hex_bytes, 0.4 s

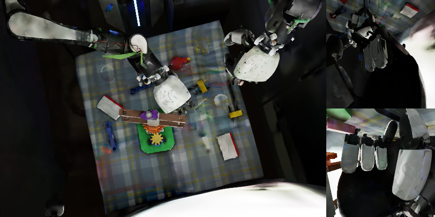R 58 1093 269, 65 69 32, -45 1 89, 11, tips 39 92 69, 40 55 75, 22 77 8, 37 76 -6, 51 75 -20. L 165 863 327, -79 50 35, 2 59 -81, 20, tips 45 -92 67, 42 -45 68, 27 -70 9, 41 -69 -5, 55 -66 -17. Camera 1104, 0 98 20, 100 0 0

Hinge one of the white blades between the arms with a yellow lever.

8077FE7BD80E7FD7F4FFF8027AC7E47FB8427E4800800800800800800800800800800800800800800800B8D800800800800800800800800800800800800800800800
